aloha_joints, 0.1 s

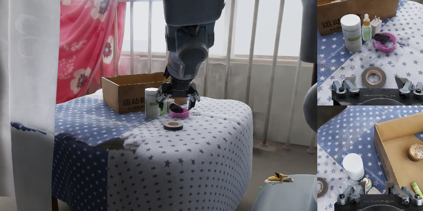R joints 57 61 -114 104 122 -17 13, 525 -62 141, 36 32 -88, 66 -75 0, 36. L joints -27 -26 99 -118 -71 11 -7, 401 100 71, 39 -55 -74, -82 -58 0, 77. Camera 38 789 298, 50 -82 -27, -85 -52 0
[-0.474, -0.454, 1.722, -2.054, -1.242, 0.192, -0.128, 0.75, 0.997, 1.069, -1.984, 1.815, 2.125, -0.294, 0.224, 0.35]

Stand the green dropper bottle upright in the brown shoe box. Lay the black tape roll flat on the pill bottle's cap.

[-0.474, -0.454, 1.722, -2.054, -1.242, 0.192, -0.128, 0.75, 0.993, 1.068, -1.979, 1.840, 2.137, -0.273, 0.256, 0.36]
